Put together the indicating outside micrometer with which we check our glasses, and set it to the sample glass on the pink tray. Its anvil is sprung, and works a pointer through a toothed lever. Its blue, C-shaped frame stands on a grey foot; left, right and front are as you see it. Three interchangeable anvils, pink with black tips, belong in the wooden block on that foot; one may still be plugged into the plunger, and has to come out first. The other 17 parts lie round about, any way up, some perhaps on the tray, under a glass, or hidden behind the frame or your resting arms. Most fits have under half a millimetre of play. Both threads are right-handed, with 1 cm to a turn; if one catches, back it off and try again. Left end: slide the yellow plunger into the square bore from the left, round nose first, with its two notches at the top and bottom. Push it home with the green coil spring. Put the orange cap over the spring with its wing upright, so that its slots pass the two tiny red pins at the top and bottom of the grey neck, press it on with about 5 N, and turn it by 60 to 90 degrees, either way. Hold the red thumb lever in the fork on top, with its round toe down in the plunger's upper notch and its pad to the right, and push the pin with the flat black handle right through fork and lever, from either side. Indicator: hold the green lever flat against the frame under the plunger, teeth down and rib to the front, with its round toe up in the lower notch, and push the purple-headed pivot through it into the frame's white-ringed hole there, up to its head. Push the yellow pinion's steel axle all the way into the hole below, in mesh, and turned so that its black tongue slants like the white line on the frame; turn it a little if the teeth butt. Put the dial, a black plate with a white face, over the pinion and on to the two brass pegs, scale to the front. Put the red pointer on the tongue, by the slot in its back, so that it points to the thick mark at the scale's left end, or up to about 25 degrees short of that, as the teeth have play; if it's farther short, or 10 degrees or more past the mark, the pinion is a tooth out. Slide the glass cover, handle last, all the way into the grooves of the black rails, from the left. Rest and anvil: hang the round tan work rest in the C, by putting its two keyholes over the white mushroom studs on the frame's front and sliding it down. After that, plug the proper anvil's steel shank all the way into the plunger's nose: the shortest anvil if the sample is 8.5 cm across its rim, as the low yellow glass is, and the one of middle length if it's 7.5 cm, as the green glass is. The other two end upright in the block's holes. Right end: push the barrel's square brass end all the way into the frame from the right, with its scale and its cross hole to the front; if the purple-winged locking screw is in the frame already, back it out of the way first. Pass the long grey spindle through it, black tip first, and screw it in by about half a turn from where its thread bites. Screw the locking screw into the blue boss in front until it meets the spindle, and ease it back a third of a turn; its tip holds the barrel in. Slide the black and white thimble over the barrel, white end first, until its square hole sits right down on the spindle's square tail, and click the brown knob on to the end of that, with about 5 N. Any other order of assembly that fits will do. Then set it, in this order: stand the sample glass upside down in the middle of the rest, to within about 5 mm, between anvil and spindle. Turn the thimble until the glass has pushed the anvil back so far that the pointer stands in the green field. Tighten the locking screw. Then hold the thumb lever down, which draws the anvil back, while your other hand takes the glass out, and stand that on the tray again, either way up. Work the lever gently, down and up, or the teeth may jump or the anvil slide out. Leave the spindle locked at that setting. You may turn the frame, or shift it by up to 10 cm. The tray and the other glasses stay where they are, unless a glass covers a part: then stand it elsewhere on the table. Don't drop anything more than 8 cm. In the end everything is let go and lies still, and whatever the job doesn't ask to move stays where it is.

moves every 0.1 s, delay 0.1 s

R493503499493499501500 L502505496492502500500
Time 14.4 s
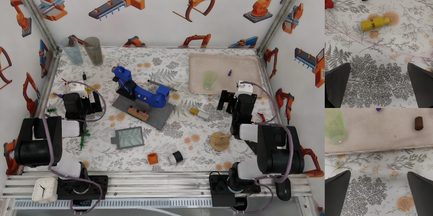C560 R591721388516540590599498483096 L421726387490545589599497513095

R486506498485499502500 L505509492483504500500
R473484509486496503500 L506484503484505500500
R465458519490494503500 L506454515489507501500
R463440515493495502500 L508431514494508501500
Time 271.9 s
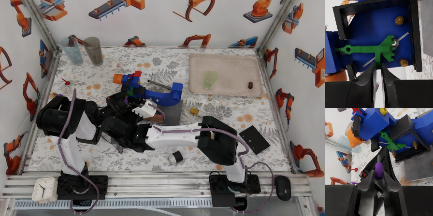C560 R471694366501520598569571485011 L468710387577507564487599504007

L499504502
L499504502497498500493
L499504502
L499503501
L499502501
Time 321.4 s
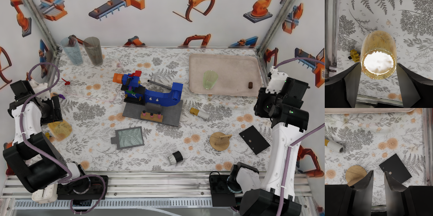C560 R599683356506572569600500491017 L394713356489589543596499526058

L500514484497501499500
L502516483496502498500
L503518481494501498500
L503519479493501497500
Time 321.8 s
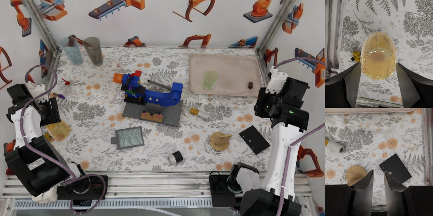C560 R599683356506572569600500491017 L392713355488587548596499527058

L503521477492501497500
L504521477491501497500
L506521478491501497500
L507521479490501497500
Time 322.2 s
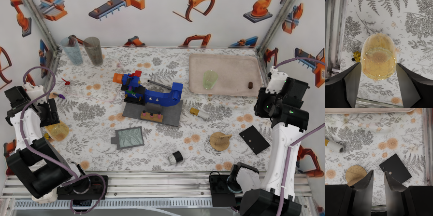C560 R599683356506572569600500491017 L391713354487586549596499528058

L507521479490501496500
L507521479490501496500
L507521479490501496500
L507521480490501496500
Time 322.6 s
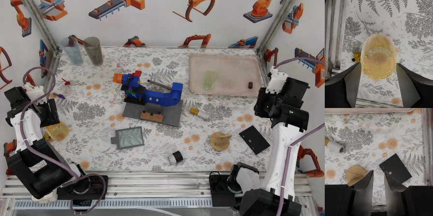C560 R599683356506572569600500491017 L391713354487586550596499527058

L507521480489501496500
L507521480489501496500
L508521480489501496500
L508521480489501496500
L507521480489501496500
L507521480489500496500
L508521480489500496500
L500500500500500500500
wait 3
L499501500
hold
L499502500500500500532
L499503499499500500532
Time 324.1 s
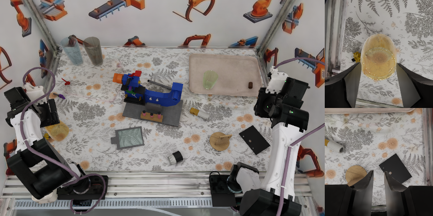C560 R599683356506572569600500491017 L391713354487586550596499527064

L500503499500500500521
hold
hold
L499499502
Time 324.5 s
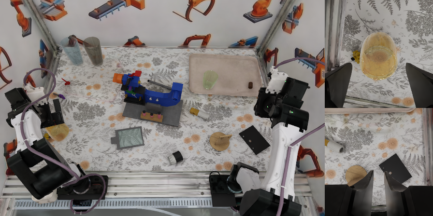C560 R599683356506572569600500491017 L392714353487586549596499527090

L498498502
L498498502
L499498503
L499498503
L499498503
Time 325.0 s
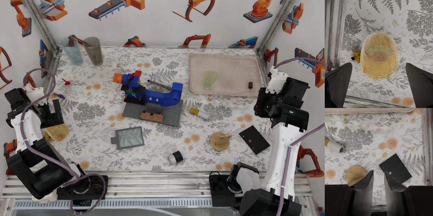C560 R599683356506572569600500491017 L391714353487586549596499528090

L500498503
L500498503
L500499502
L500499502
hold
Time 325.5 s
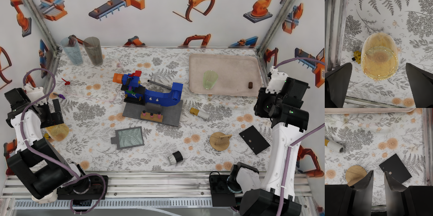C560 R599683356506572569600500491017 L391714353487586550596499528090

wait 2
L499503502502500502500
L497506504503500504500
L500509501502500503500
L502509498500500501500
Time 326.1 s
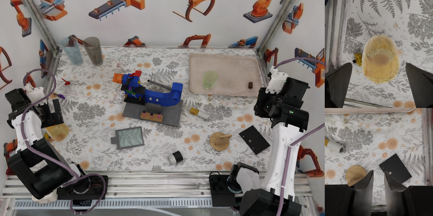C560 R599683356506572569600500491017 L391715354486585551596500528090

L502505497
L501505498499500500500
L501507498
L501509498497500499500
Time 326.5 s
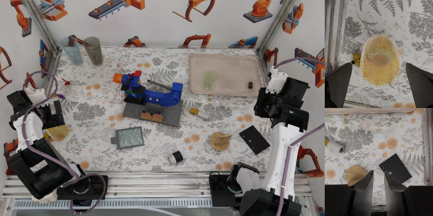C560 R599683356506572569600500491017 L391717354485585551596500528090

L502512497496500498500
L502513497496500497500
L502510497496500498500
L502507497
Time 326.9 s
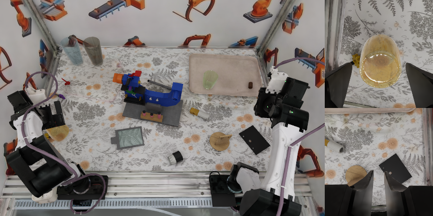C560 R599683356506572569600500491017 L391718354486586550596499527090

L502506497
L502506497
L502505497
L502505497
L502504497
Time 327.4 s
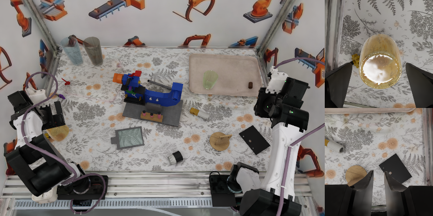C560 R599683356506572569600500491017 L391719354487586549596499527090

L501504498
L501503498
L501502499
hold
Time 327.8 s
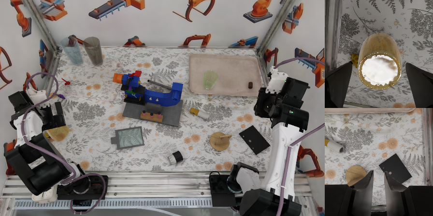C560 R599683356506572569600500491017 L391720353487587548596499527090

hold
L500500499500500500460
L500499499500500500460
L500499499500500500460
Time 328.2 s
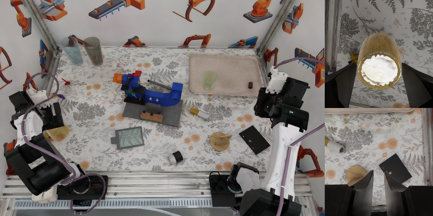C560 R599683356506572569600500491017 L391720353487587548596499527071

L500499499500500500460
L500499499500500500460
L500500500500500500460
hold
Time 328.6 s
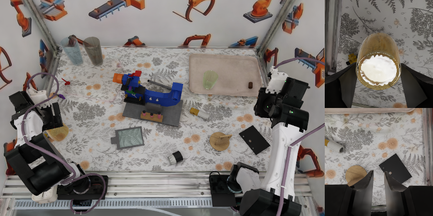C560 R599683356506572569600500491017 L391720353487587548596499527068

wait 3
L502497497499499499490
L505494495497499498490
L508484496496498497490
L511474498495497497490
L508464518499499499490
L503457539504500501490
L502466548505501501490
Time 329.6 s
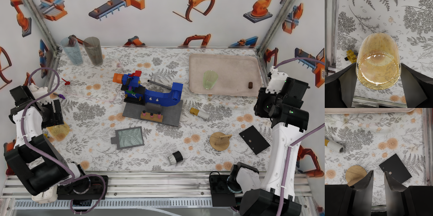C560 R599683356506572569600500491017 L394714355489588545597500525068

L503480548503501500490
L506489544500501499490
L503491531
L504490534502499499490
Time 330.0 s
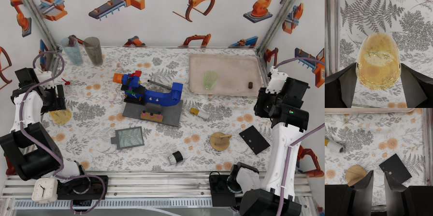C560 R599683356506572569600500491017 L396709371491588547598500519068

L506491537502499500490
L510492546502501499490
L513495548503502499490
L514496547503501500490
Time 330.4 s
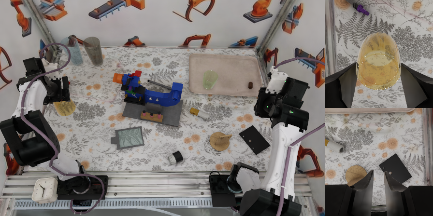C560 R599683356506572569600500491017 L399710380493588547599500515068

L515497547503501500490
L517497549503501500490
L518499549503501500490
L518499545503501500490
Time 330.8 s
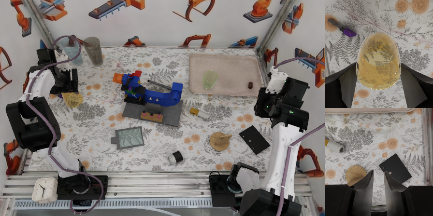C560 R599683356506572569600500491017 L405712393496589546600500509068

L518500545502501499490
L518500546502501499490
L516499542501500499490
L517500539500500499490
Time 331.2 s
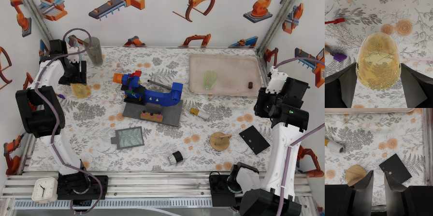C560 R599683356506572569600500491017 L411714406499588547600499504068

L516501537499500499490
L513501533
L510500529500500499490
L508499523501499499490
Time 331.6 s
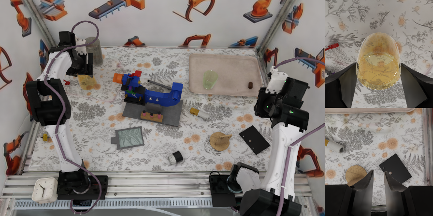C560 R599683356506572569600500491017 L416715419500588548600499501068

L506498519
L504502514501499499490
L503507510501498499490
L502507507
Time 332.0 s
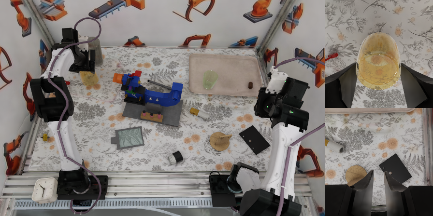C560 R599683356506572569600500491017 L417715423501587549600500500068

L502509507
L502511507
L502514507
L502513507
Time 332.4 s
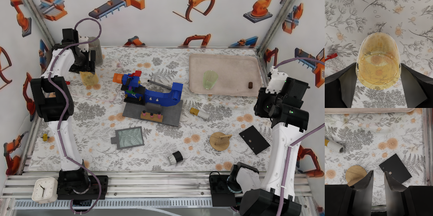C560 R599683356506572569600500491017 L417716423501587549600500500068

L502513507
L502513507
L502513506501498499490
L502510507
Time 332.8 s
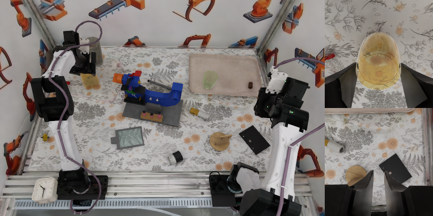C560 R599683356506572569600500491017 L417719422501588548600499500068

L502507508
L502506508
L501506508
L502506507
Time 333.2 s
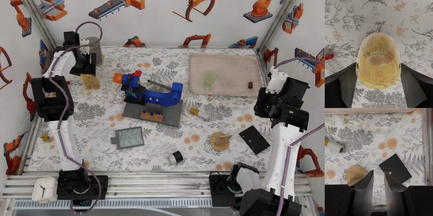C560 R599683356506572569600500491017 L417719422501588548600499500068

L501506507
L502505506
L502503505
L501503503
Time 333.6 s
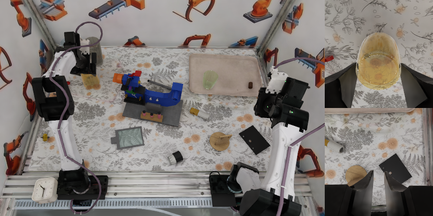C560 R599683356506572569600500491017 L417720424500587549600499501068

L501503501
L501503500
L500503500
L500503500
L501503500
L500503500
L501503499
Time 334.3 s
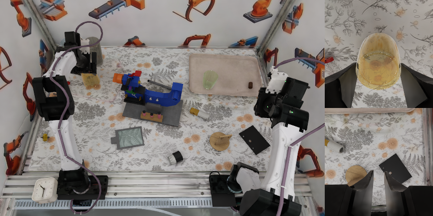C560 R599683356506572569600500491017 L417720424500587550600499502068

L501503499
L501503498
L501503498
L500503498
L499502499499500500490
L499501499499500500523
L500501498499500500523
L500501498499500500521
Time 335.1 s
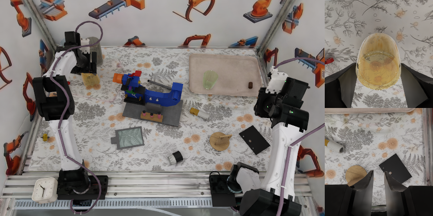C560 R599683356506572569600500491017 L417722425500587549600499502089

L499493498
L499487499
L499486499
L499486499
L499486499
L499486499
L499487499
L500488499
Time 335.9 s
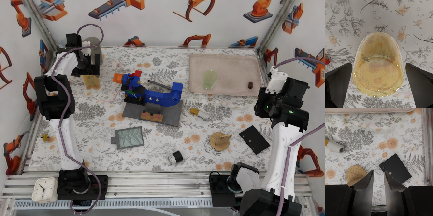C560 R599683356506572570600500491017 L417724424500588548600499502090

L500491499
L500496499
L500501498
L500504498
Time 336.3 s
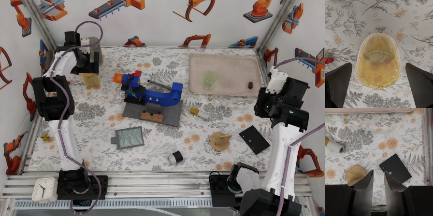C560 R599683356506572570600500491017 L417720425500586550600499502090

L500503498
L500503498
L500503498
L500503498
L500503498
L500502499
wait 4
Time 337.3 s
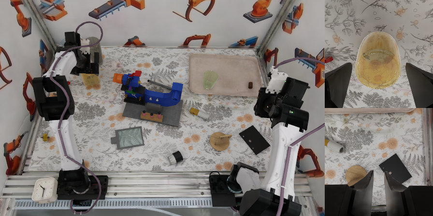C560 R599683356506572570600500491017 L417720424500587549600499502090

hold
L500498497498500500500
L500495494497500500500
L500483490496500500500
L500469489496500500500
L495455492502497500500
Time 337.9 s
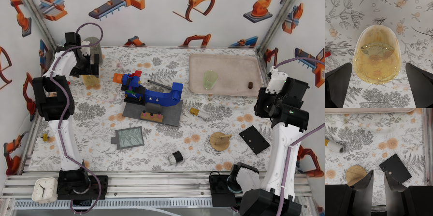C560 R599683356506572570600500491017 L418720421500589545600499502090

L489448493508495501500
L483460480507492501500
L481475469505491501500
L476491461502489500500
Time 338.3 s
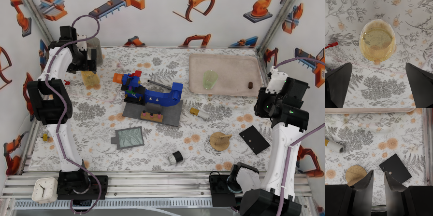C560 R599683356506572570600500491017 L417709417500588547600498504090

L478498474502490501500
L478498479504490501500
L478497480506490501500
L476497473506489501500
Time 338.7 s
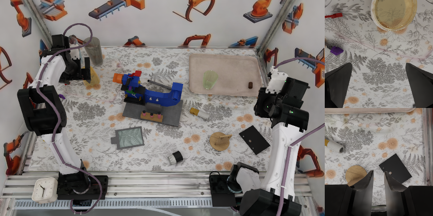C560 R599683356506572570600500491017 L413710403497590542599498512090

L477493481507490502500
L477493483507490502500
L478496481506490502500
L476499472505489502500
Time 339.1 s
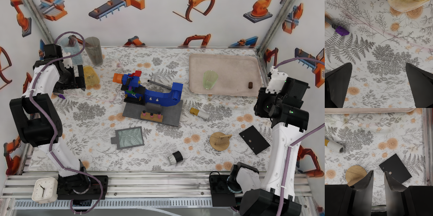C560 R599683356506572570600500491017 L408711392493591542598498520090

L479497481505491502500
L479496482506491502500
L478497481506491502500
L476501471504490502500
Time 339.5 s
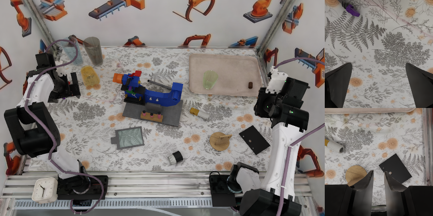C560 R599683356506572570600500491017 L402713380490591540596498529090

L479499477504492502500
L479499478505492502500
L479500476504492502500
L476503469504491502500
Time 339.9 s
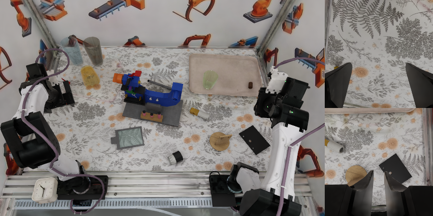C560 R599683356506572570600500491017 L398714371487591538593498537090

L480500478504493503500
L481501478504495503500
L480501477503495503500
L478503470503494502500
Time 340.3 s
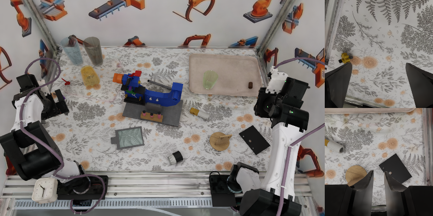C560 R599683356506572570600500491017 L393716360483592536588499547090

L482501477503496502500
L485501482503498502500
L488501486503499502500
L488502485503498501500
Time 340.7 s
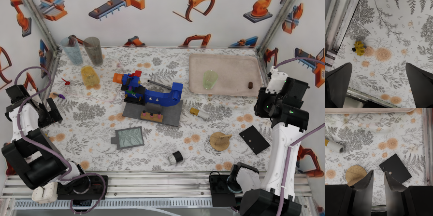C560 R599683356506572570600500491017 L387717350479592534584500554090

L489501487503499501500
L490500491503500501500
L492500494503501501500
L494500495503501501500
